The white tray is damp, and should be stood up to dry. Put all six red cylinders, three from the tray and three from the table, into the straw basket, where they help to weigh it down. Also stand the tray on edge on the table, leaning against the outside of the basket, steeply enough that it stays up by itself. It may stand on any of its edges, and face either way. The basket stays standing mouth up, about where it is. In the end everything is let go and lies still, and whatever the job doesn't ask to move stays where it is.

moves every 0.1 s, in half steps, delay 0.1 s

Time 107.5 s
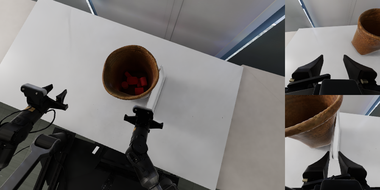C578 R505670263517575564597498477026 L410652286521561577594510466062

R495474493
R492462484
R492446462
R491436443
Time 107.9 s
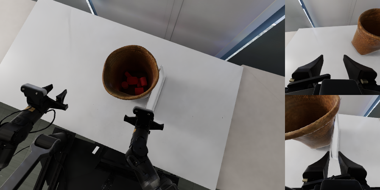C578 R505666261517574565597498476026 L410652286521561577594510466062

R496436433
R502438431
R505450440
R506460448
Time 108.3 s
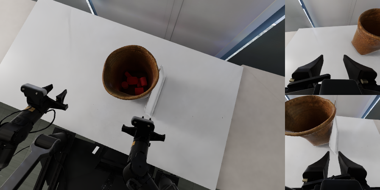C578 R505656251517573566597498477026 L410652286521561577594510466062

R501476468
R496490484
R493496494
R493498498
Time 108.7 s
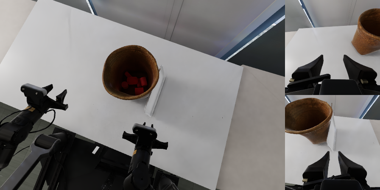C578 R506652246518574565597498476026 L410652286521561577594510466062

R493498498
R493498498
R496500500
hold
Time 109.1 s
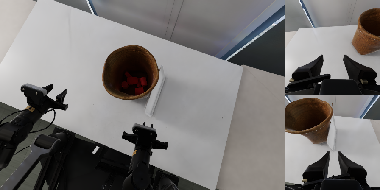C578 R506652246517574565597498476026 L410652286521561577594510466062

hold
hold
hold
hold
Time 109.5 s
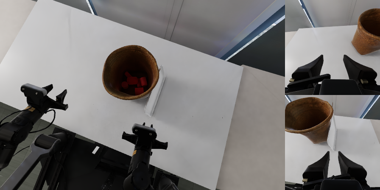C578 R506652246517574565597498477026 L410652286521561577594510466062

hold
hold
hold
hold
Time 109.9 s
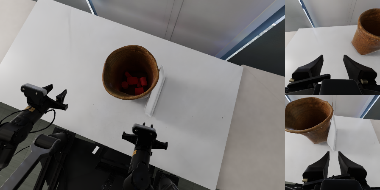C578 R506652246517574565597498477026 L410652286521561577594510466062

hold
hold
hold
hold
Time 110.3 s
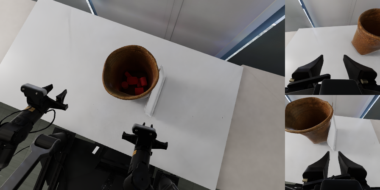C578 R506652246517574565597498477026 L410652286521561577594510466062

done
